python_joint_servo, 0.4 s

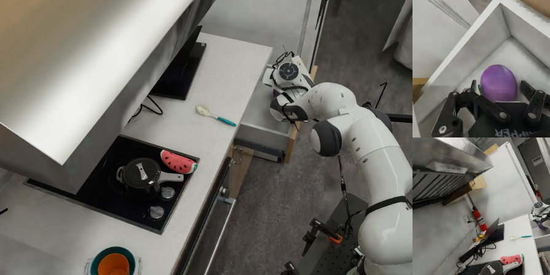R joints -40 80 -6 -49 -25 160 -81, 648 -616 61, 27 -53 -81, -82 32 -48, 88. Camera 113 606 1243, 40 -51 -76, -79 -62 0
arm.servo_j([-0.695, 1.396, -0.106, -0.849, -0.432, 2.801, -1.407])
arm.gripper.move(0.088)

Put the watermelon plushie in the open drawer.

arm.servo_j([-0.691, 1.388, -0.110, -0.860, -0.434, 2.803, -1.401])
